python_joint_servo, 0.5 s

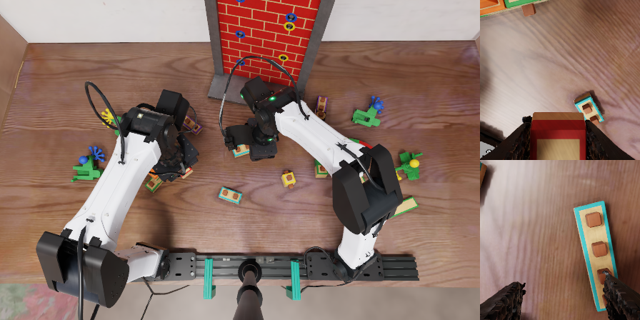R joints 33 111 87 -59 -13 -64, 312 -10 93, -2 23 -97, 99 12 1, 53. L joints -17 82 71 -77 5 -55, 234 172 160, 2 -7 -100, 63 -77 6, 31. Camera 0 21 873, 34 1 -94, 0 -100 -1
right.servo_j([0.577, 1.937, 1.522, -1.031, -0.223, -1.122])
right.gripper.move(0.053)
left.servo_j([-0.300, 1.437, 1.242, -1.348, 0.084, -0.963])
left.gripper.move(0.031)

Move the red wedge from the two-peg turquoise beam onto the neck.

right.servo_j([0.600, 2.183, 1.881, -1.237, -0.018, -1.296])
right.gripper.move(0.054)
left.servo_j([-0.297, 1.434, 1.242, -1.348, 0.083, -0.963])
left.gripper.move(0.020)
